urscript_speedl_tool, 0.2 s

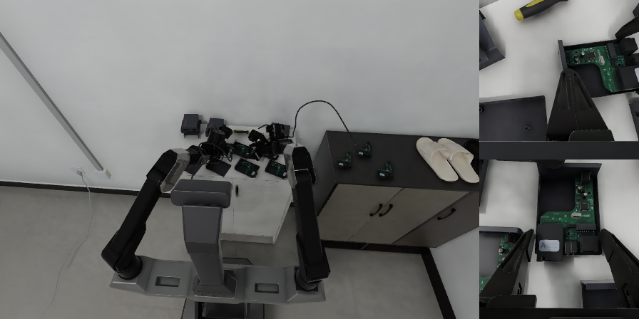R 42 911 735, -72 59 36, 45 0 89, 69. L -37 898 757, 48 55 68, 82 0 -57, 0. Camera 934, 0 80 60, 100 0 0

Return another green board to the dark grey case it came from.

speedl(in_tool([0.047, 0.002, -0.038, -0.05, 0.05, -0.07]), a=5) # right
rq_move(88) # right
speedl(in_tool([0.000, 0.000, 0.000, 0.00, 0.00, 0.00]), a=5) # left
rq_move(255) # left
